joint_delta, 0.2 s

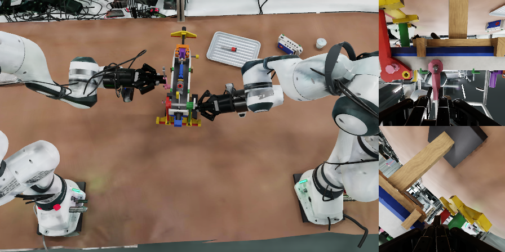R joints 80 10 -33 -145 131 125 -20, 302 -21 185, 7 94 -34, -72 -19 -67, 0. L joints 37 22 -63 -140 -97 114 -25, 377 90 288, -10 -100 1, 100 -10 0, 14. Camera -271 20 1221, 43 -2 -90, -4 -100 0

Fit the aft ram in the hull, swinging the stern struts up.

R509514504511519505505500 L500500500500500500500487
